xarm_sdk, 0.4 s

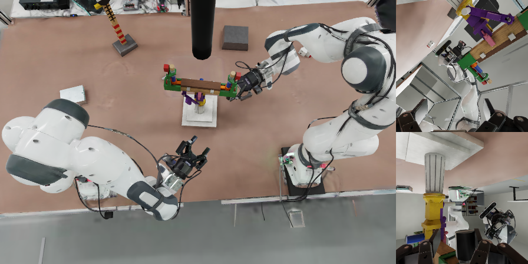R 287 -155 214, -45 87 -19, -88 -47 -4, 54. L 51 -20 262, 74 -67 11, 42 58 70, 84. Camera -177 11 1164, 29 -1 -96, -6 -100 0
right.set_servo_cartesian([286.7, -155.3, 213.8, -169.2, 79.1, -51.4])
right.set_gripper_position(543)
left.set_servo_cartesian([51.0, -19.6, 261.5, 80.9, 45.0, 41.3])
left.set_gripper_position(849)

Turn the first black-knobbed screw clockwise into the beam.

right.set_servo_cartesian([274.8, -164.4, 209.7, -171.6, 76.7, -67.7])
right.set_gripper_position(549)
left.set_servo_cartesian([51.0, -19.6, 261.6, 80.9, 44.9, 41.2])
